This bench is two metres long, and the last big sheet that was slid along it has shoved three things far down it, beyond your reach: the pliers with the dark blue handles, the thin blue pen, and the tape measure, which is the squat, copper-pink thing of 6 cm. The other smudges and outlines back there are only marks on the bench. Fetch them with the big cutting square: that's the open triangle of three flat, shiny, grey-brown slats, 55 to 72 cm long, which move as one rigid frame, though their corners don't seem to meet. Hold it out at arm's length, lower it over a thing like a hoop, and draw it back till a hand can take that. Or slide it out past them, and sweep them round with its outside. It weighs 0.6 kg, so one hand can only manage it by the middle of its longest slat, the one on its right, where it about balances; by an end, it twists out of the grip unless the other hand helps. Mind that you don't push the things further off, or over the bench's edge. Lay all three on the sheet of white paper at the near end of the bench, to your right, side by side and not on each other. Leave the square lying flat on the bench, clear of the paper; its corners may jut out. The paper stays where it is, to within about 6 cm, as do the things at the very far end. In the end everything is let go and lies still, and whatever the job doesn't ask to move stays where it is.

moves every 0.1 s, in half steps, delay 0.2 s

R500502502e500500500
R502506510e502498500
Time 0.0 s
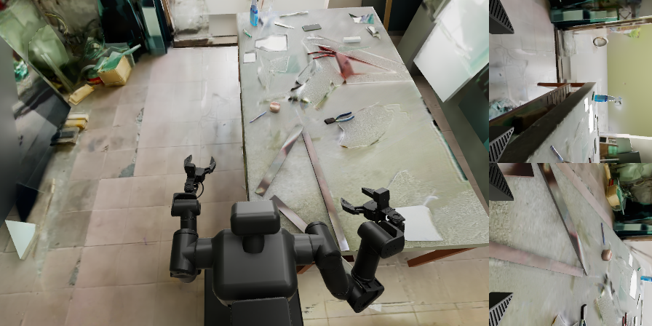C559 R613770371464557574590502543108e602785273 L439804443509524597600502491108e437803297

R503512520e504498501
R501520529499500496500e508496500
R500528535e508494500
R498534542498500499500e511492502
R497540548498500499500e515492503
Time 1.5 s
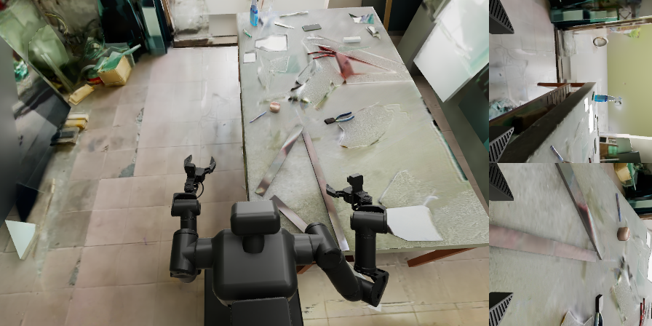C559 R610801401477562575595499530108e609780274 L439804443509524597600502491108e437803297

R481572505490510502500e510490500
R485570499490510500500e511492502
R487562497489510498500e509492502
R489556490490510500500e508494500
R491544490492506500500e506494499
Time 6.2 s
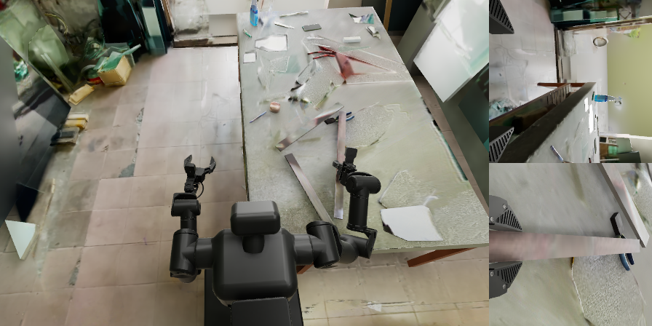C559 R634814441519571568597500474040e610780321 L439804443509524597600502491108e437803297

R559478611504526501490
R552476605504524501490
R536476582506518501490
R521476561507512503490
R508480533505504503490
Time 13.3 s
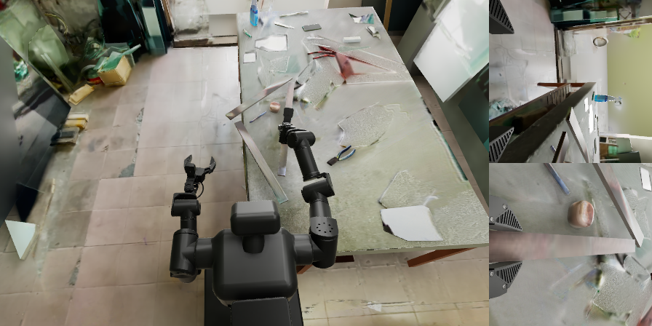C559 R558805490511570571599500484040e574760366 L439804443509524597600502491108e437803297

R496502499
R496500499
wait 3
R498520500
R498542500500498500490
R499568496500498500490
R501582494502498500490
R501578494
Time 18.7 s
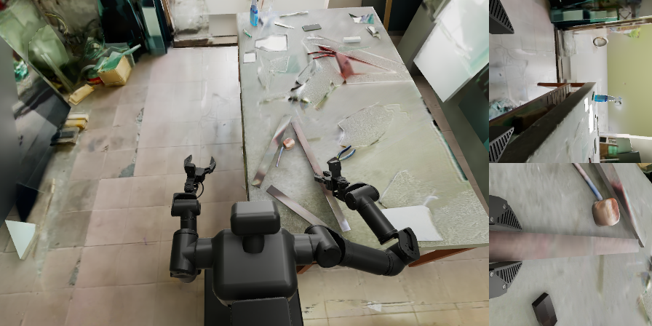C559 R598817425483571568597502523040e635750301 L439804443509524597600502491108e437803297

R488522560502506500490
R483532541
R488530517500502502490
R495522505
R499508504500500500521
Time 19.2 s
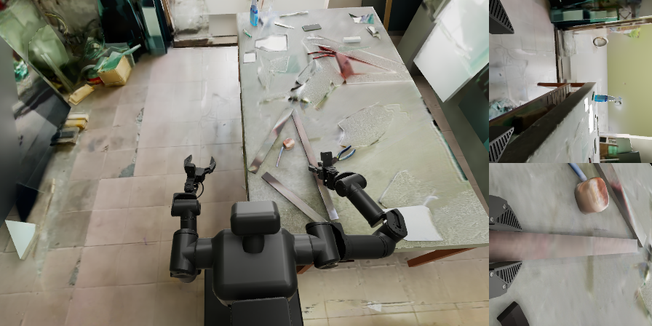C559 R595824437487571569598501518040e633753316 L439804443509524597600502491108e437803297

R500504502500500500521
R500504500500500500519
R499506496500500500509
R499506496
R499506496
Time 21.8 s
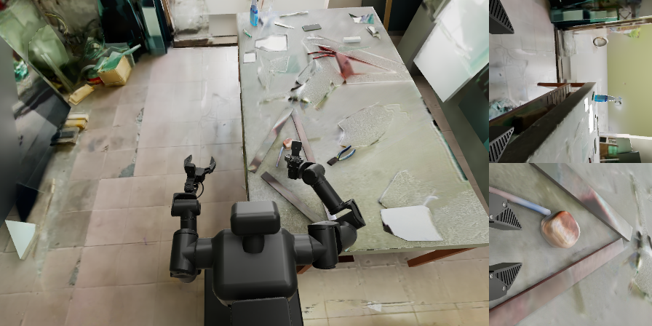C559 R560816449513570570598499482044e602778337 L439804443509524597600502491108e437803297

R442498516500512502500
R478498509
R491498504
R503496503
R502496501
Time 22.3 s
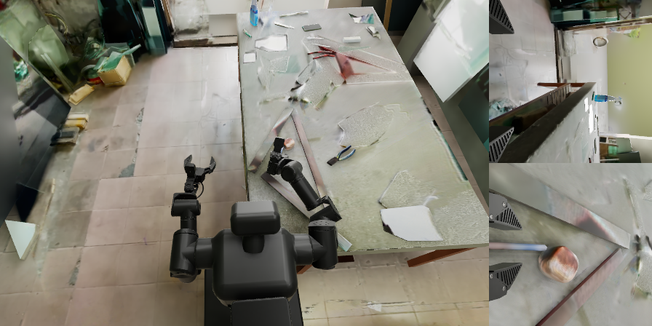C559 R548817452519571568596501472044e585783344 L439804443509524597600502491108e437803297

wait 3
R504512507
R506524515
R506536515498502500500
R504536516
R500530508
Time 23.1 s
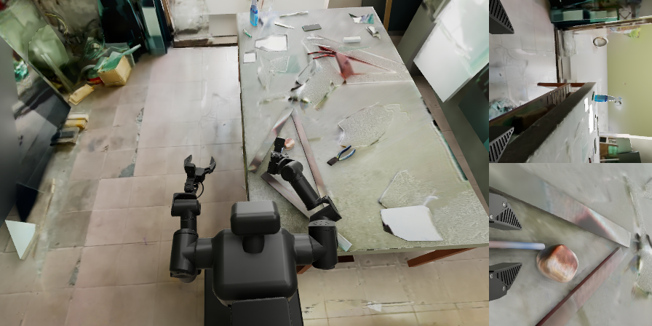C559 R549820454520570568596501471044e584783344 L439804443509524597600502491108e437803297

R499524502
R496514499500500500460
R497510497498500500460
R498504499500500500467
R498502499500500500486
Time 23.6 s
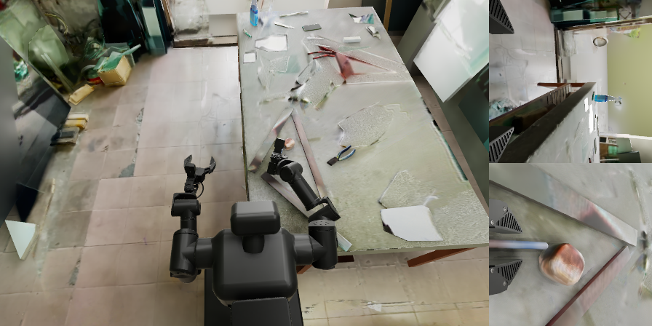C559 R550825456520571568596501471015e583784344 L439804443509524597600502491108e437803297

R496502499500500500490
R496502499500500500490
R498502499500500500490
hold
hold
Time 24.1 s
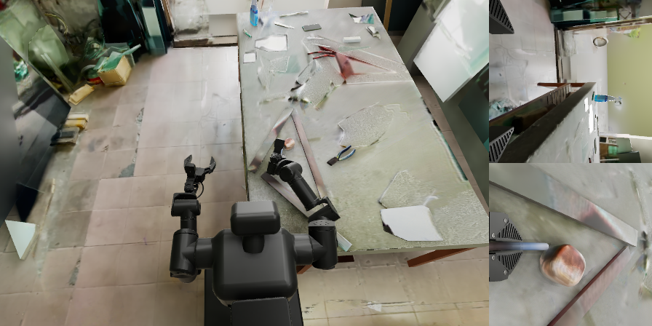C559 R549825456520570568596501471012e583783344 L439804443509524597600502491108e437803297

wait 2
R500480498
R500460500
R507426504
R517404504
R543416498502504501490
R564440491502506501490
R599468476502508500490
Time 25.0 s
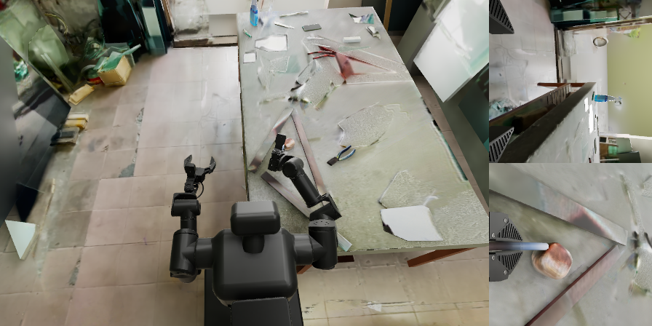C559 R552810454520571567596501471012e587782344 L439804443509524597600502491108e437803297

R623482465502508500490e564508448
R642490458501510498490e570506438
R642492456500512500490
R643492454500512500490
R643490452502512500490
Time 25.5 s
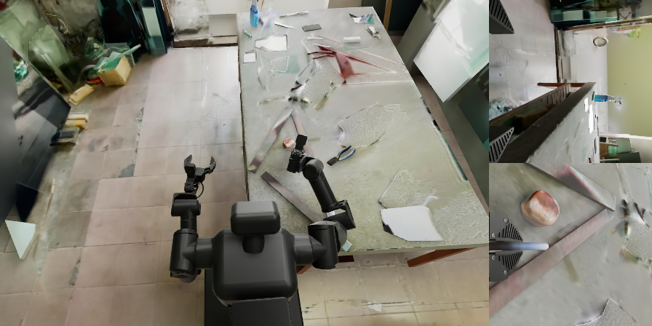C559 R581806445525571566593501464012e601780334 L439804443509524597600502491108e437803297

R641492446501512498490
R640494440500512498490
R637496435500512498490
R635496429501512498490
R629500420500512498490
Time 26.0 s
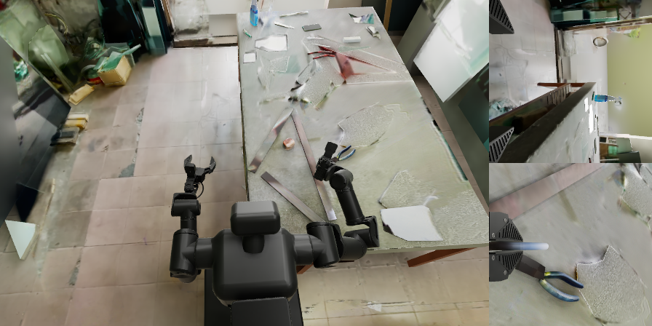C559 R614805431530571563590501455012e618775315 L439804443509524597600502491108e437803297

R626502415500512498490
R620502408500512498490
R617506402500512498490
R611506398500512500490
R608508392500514500490
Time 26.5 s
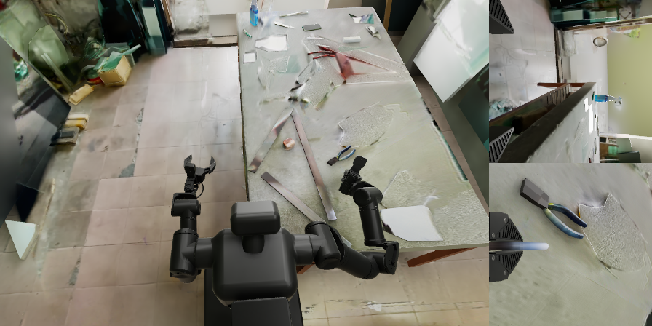C559 R644806410536571561585501448012e623771292 L439804443509524597600502491108e437803297

R603508387500514498490
R596510385500512498490
R591510382500512498490
R591510380500512498490
R585510389500512500490
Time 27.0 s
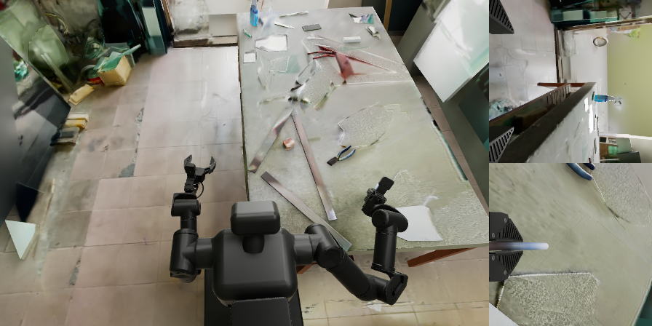C559 R668810383542571557580501440012e618769271 L439804443509524597600502491108e437803297

R580510395500512500490
R558504425500508498490
R541502447500506498490
R520498479
R510498489
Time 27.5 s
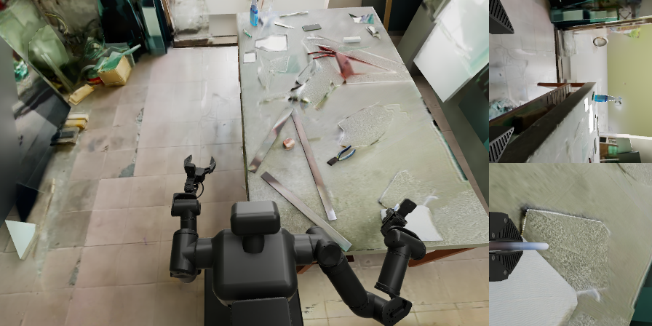C559 R684812361546571554576501435012e612765258 L439804443509524597600502491108e437803297

R502494501
R502494501
R502494501
R502494501
R500496502
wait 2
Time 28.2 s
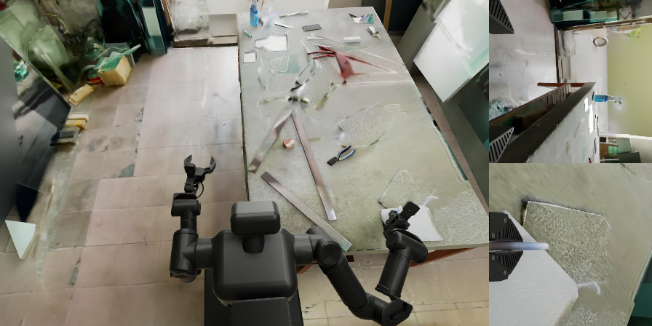C559 R685812360546571553575500434012e611765257 L439804443509524597600502491108e437803297

hold
R500516500
R498534499
R495548495
R493546496
R495536497
R496528499
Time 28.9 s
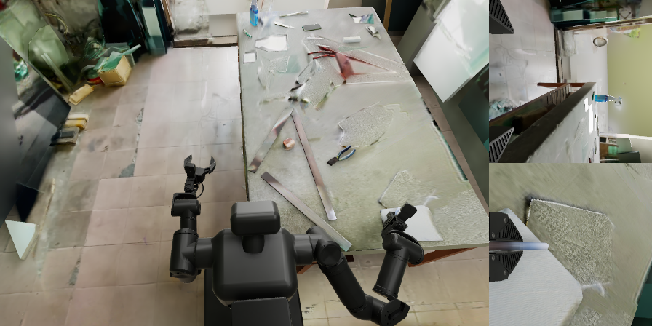C559 R685819360547570554575500434012e610766257 L439804443509524597600502491108e437803297

R498516499500500502517
R498508499500500502517
R500504498500502500514
R500504500498500500506
hold
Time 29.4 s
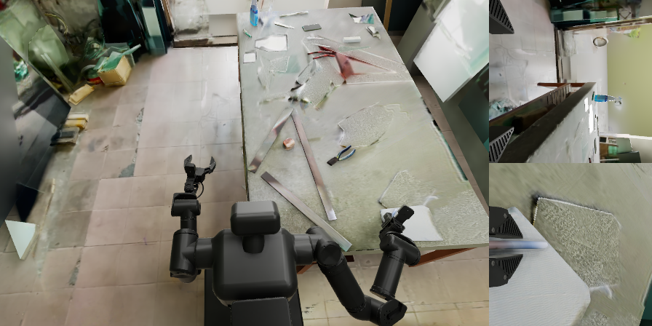C559 R685822360547570554575501433026e609767257 L439804443509524597600502491108e437803297

hold
hold
hold
R500482498
R500460498
R504430507
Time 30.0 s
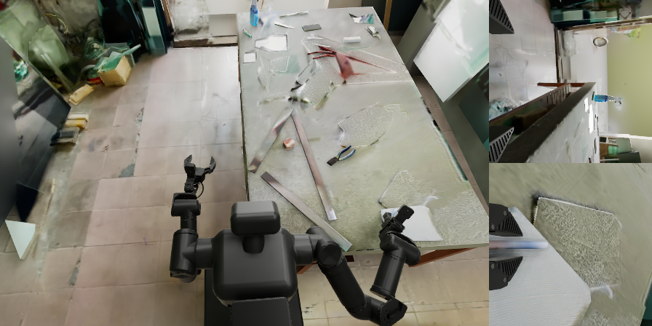C559 R684822359545572553575501434027e610767257 L439804443509524597600502491108e437803297

R503416512
R498432535503502497540
R493454555503504497540
R474478590502506500540
R468492615502506500533
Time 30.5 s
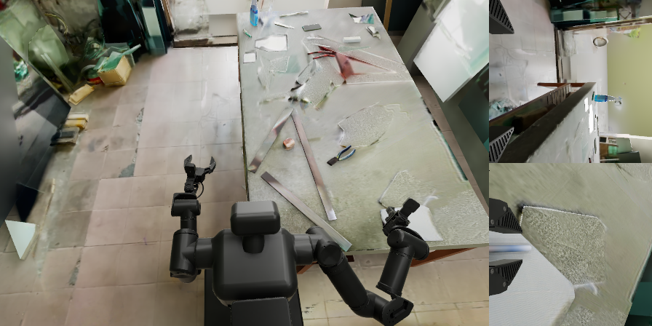C559 R683807365547571552573501432054e614766263 L439804443509524597600502491108e437803297

R454500634502504500522
R450502637502506500512
R441502639502506501500
R440504638502506501500
R436506636502506501500
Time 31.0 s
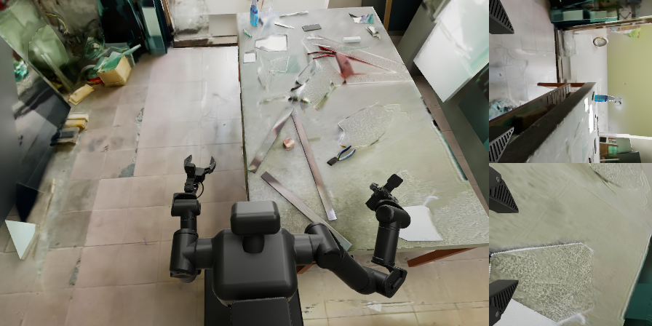C559 R673808394552571548568500426086e620772287 L439804443509524597600502491108e437803297

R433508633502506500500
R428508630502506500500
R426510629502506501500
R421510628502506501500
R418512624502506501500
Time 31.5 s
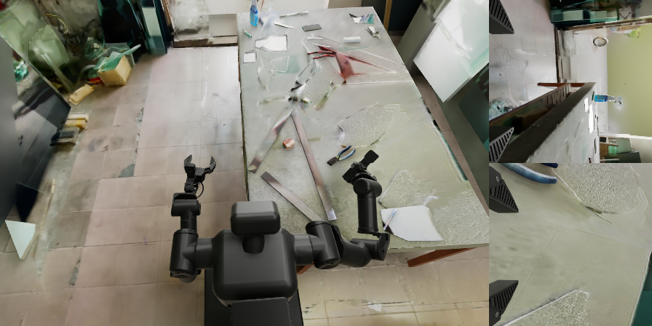C559 R658811426556571544562500421086e617775316 L439804443509524597600502491108e437803297

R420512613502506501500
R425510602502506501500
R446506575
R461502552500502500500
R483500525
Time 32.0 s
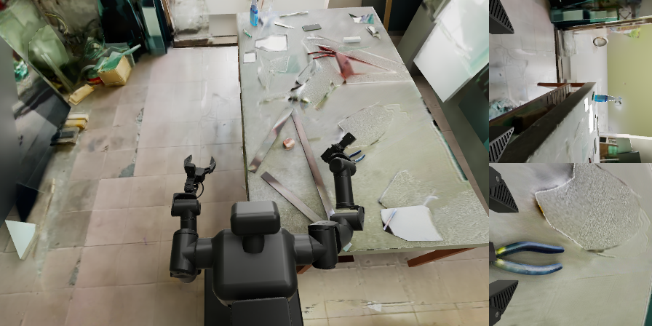C559 R640816451557571541558501418086e604776340 L439804443509524597600502491108e437803297

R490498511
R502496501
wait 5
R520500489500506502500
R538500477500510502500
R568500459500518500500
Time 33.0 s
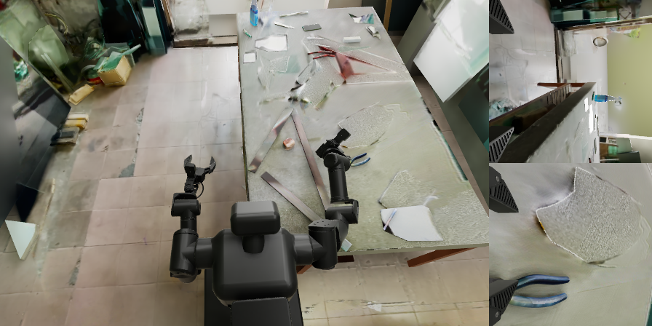C559 R639816453558571540556501417086e601774344 L439804443509524597600502491108e437803297

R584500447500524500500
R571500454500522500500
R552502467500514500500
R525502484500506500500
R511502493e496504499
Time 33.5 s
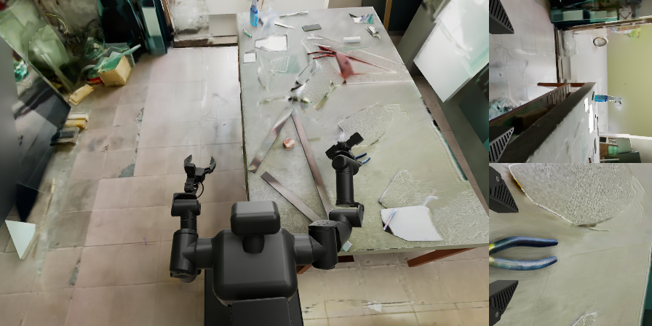C559 R655815444564570530542501409086e604774342 L439804443509524597600502491108e437803297

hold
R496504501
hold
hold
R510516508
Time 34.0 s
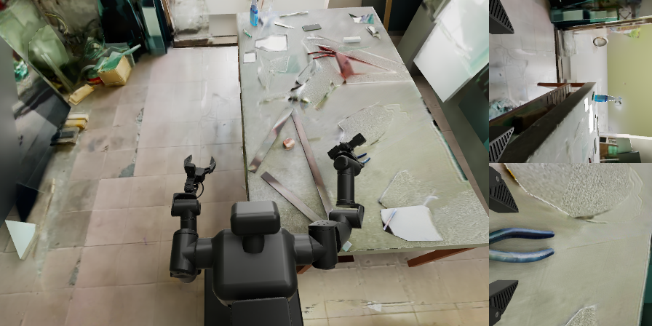C559 R656815443565570530541501409086e604774342 L439804443509524597600502491108e437803297

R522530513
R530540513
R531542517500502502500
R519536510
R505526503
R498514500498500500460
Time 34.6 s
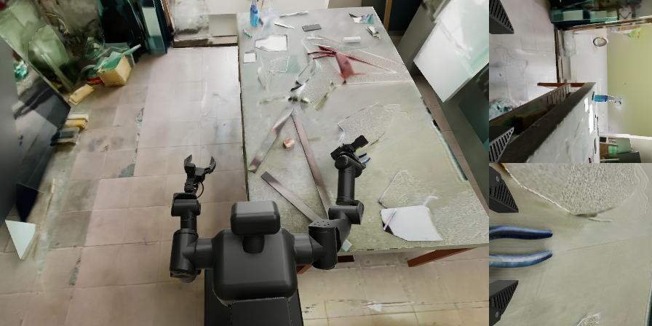C559 R663824446564571530540502409086e603772345 L439804443509524597600502491108e437803297

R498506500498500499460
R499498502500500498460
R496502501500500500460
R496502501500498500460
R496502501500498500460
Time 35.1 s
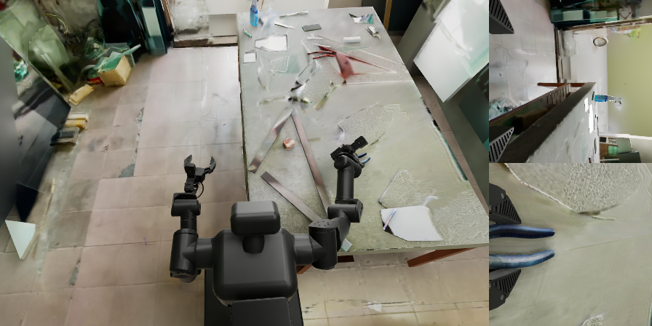C559 R663826446564571529540501408060e603771346 L439804443509524597600502491108e437803297

R498502500500500500460
hold
hold
R498480500
R498458500
R510418498
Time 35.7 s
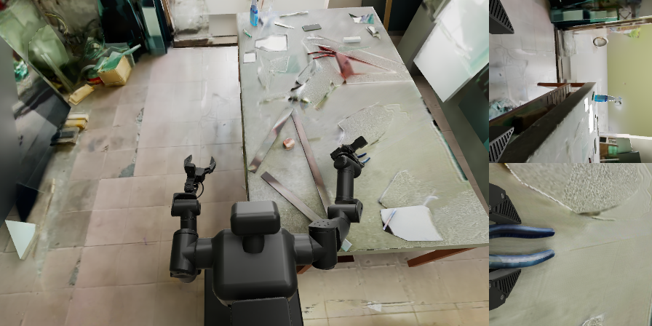C559 R662826446564571529541500409060e603771346 L439804443509524597600502491108e437803297

R519392493
R535406475506498499490
R546434458
R573464417501498496490
R582478396501496498490
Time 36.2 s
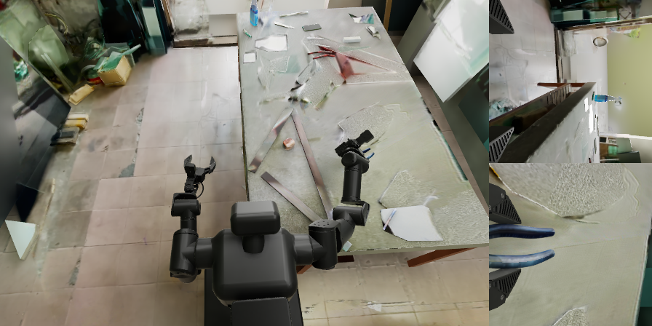C559 R665809441562572531543502410060e610770339 L439804443509524597600502491108e437803297

R594488377499496496490e554512389
R593490371499494496490e544508383
R588494366501494498490
R589494362501496496490
R582500359499496496490
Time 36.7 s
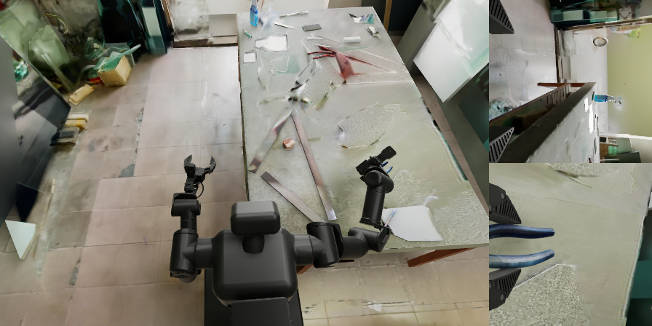C559 R684808413560572536549503413060e621772314 L439804443509524597600502491108e437803297

R577504358499496496490
R571508358499496496490
R569510358499496496490
R561510368499496496490
R555510378499498496490
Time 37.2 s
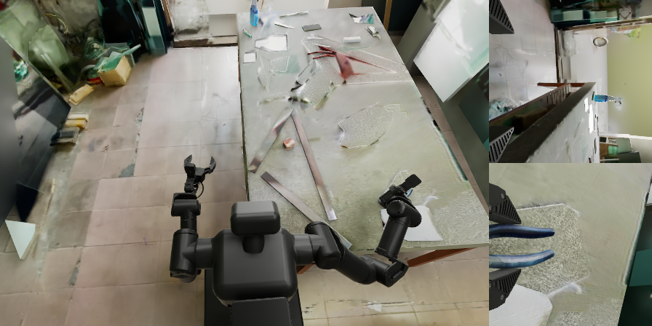C559 R701811380557571540555502417060e623770287 L439804443509524597600502491108e437803297

R540506408500498498490
R531502431
R519496467
R511492487
R507488503
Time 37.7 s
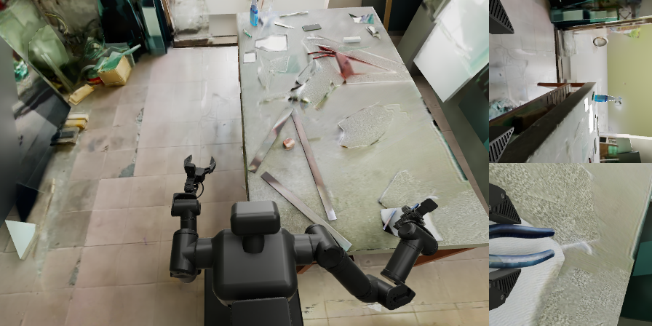C559 R709815358557572540557501418060e620767272 L439804443509524597600502491108e437803297

R507488503
R507488504
R507488504
R505490503
R503492503
R502496501
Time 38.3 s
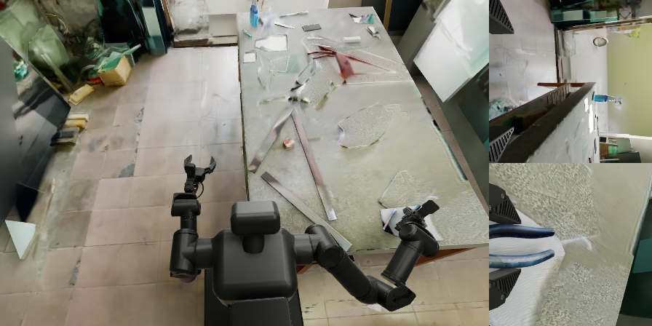C559 R709814359557571540557501418060e620767271 L439804443509524597600502491108e437803297

hold
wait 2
R500516500500498498490
R500532500
R495546495
R495546495
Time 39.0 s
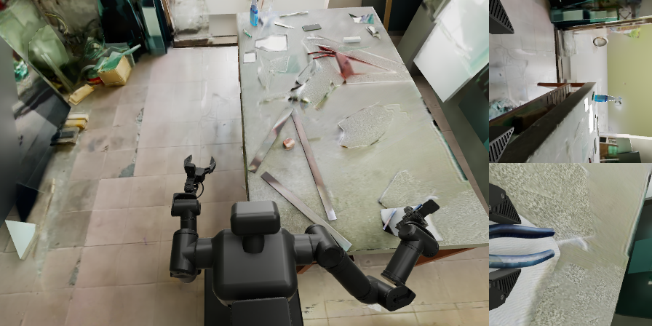C559 R710816359558570542557501418060e619768271 L439804443509524597600502491108e437803297

R496536499
R496530499
R498518499500500500514
R497510497500500500513
R497506497499500502511
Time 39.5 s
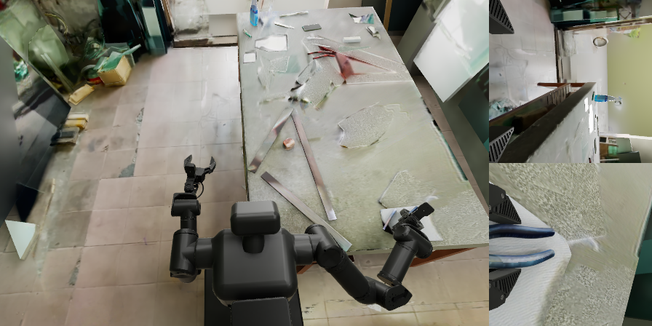C559 R710823359558570541557500418060e618769271 L439804443509524597600502491108e437803297

R495508497499498502505
R499508496
R499508494
R497508495
R497506497
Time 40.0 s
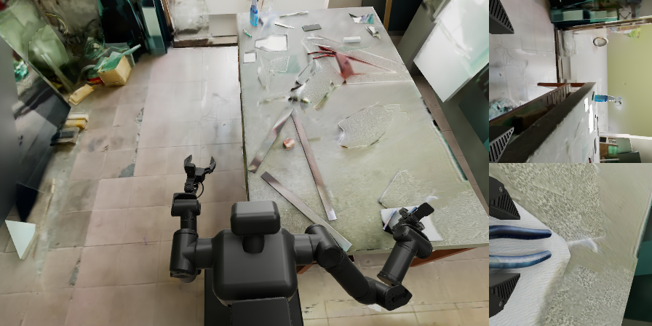C559 R710822359558570542558501418071e618769271 L439804443509524597600502491108e437803297

R498504499
R498504499
hold
hold
hold
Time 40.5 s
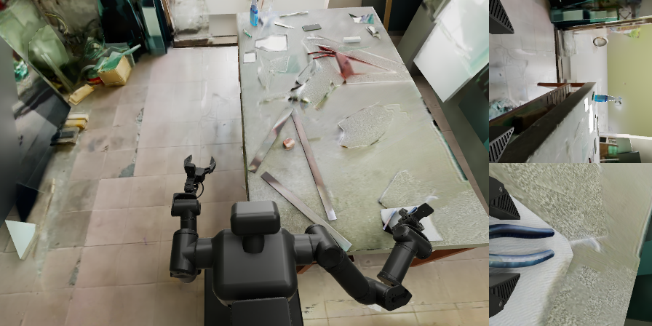C559 R710823359558570542558501418071e618769271 L439804443509524597600502491108e437803297

hold
R500478500
R500456500
R502424508
R497410515
R483426539501494498528
R469450559501488498528
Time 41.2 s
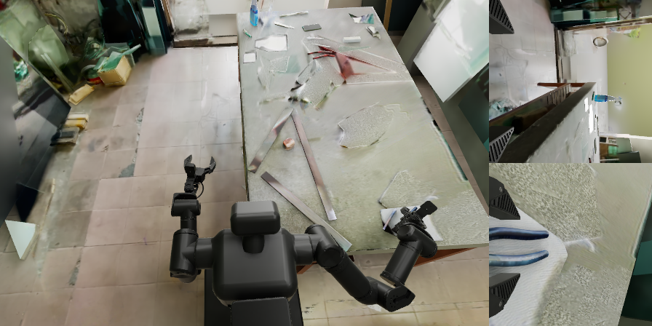C559 R708812359557571541558501418071e620767272 L439804443509524597600502491108e437803297

R443474590502482500522
R426486612502478500509
R417492627500476500500
R415492627500476500500
R413490629502476500500
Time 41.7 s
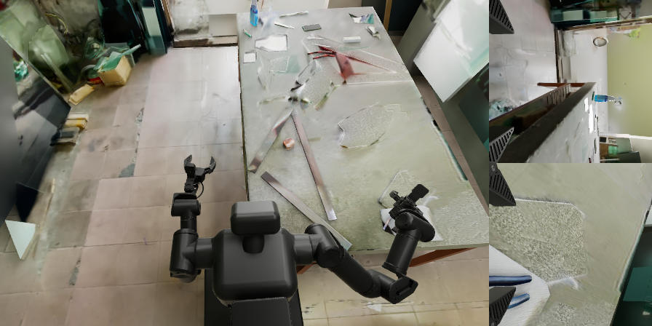C559 R694806381551571549569500428099e624766280 L439804443509524597600502491108e437803297

R413490626502476500500
R408490623502476500500
R407492619500476500500
R399494612500476500500
R396492609501476498500
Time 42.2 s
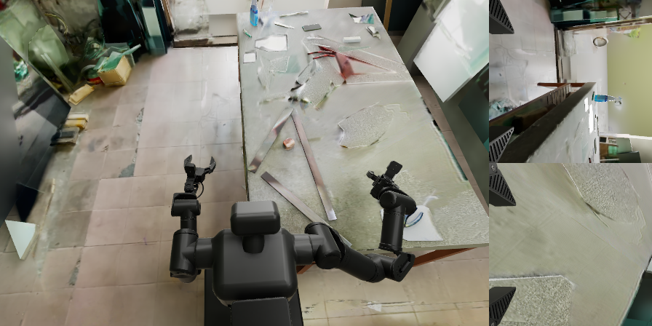C559 R671805412539571559583501444099e628764296 L439804443509524597600502491108e437803297

R391496602500476500500
R386496599500476500500
R384494593502476500500e489498575
R379494586502476500500
R369494582502476500500
